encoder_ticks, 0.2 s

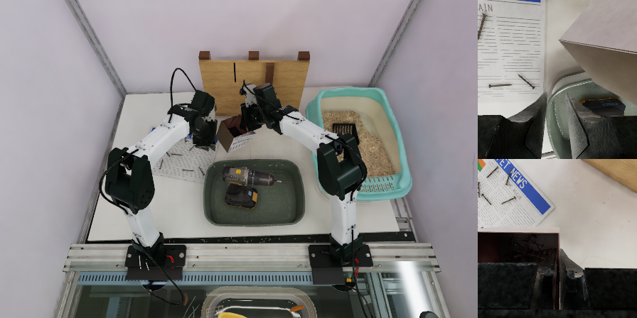R joints 30 118 94 -16 -16 8, 453 13 144, 52 60 -61, 57 -77 -27, 3. L joints -24 106 87 -49 0 -19, 365 129 128, 36 -17 -92, -12 -98 14, 23. Camera -177 -3 949, 51 3 -86, 0 -100 -3
2387,3385,3122,1866,1871,2143,3,1772,3249,3042,1493,2053,1836,23

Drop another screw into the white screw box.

2399,3427,3149,1858,1903,2150,0,1797,3256,3014,1474,2014,1680,22
